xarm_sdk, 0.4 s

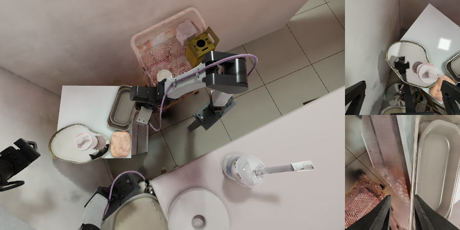R 222 -24 155, 25 44 -86, 71 53 47, 27. L 272 349 422, 45 -3 -89, -3 -100 1, 90. Camera 2 -3 969, 12 -14 -98, -65 -76 3
right.set_servo_cartesian([222.2, -24.0, 154.7, 151.6, -10.4, 132.0])
right.set_gripper_position(254)
left.set_servo_cartesian([272.0, 348.6, 421.6, 179.2, -26.8, -1.4])
left.set_gripper_position(849)

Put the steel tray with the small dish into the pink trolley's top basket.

right.set_servo_cartesian([243.1, -4.6, 145.0, 144.9, -8.5, 130.9])
right.set_gripper_position(255)
left.set_servo_cartesian([271.9, 348.6, 421.7, 179.2, -26.8, -1.4])
left.set_gripper_position(850)
